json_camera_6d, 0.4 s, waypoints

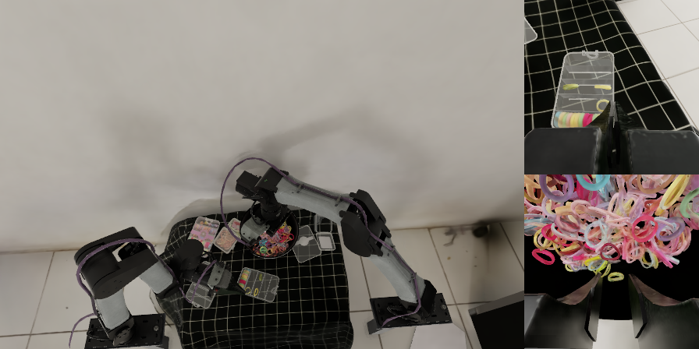R 51 136 1032, 3 55 83, -78 -50 36, 31. L -59 339 932, 93 36 4, -29 81 -52, 1. Camera 993, -2 -54 -84
{"right": {"position": [0.051, 0.136, 1.032], "rotation": [-0.620, 0.665, -0.416, -0.784, -0.503, 0.365], "gripper": 0.031}, "left": {"position": [-0.059, 0.339, 0.932], "rotation": [0.221, -0.469, -0.855, -0.288, 0.806, -0.517], "gripper": 0.001}}

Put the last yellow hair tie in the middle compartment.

{"right": {"position": [0.051, 0.136, 1.032], "rotation": [-0.620, 0.665, -0.416, -0.784, -0.503, 0.365], "gripper": 0.008}, "left": {"position": [-0.059, 0.339, 0.932], "rotation": [0.221, -0.469, -0.855, -0.288, 0.806, -0.517], "gripper": 0.000}}
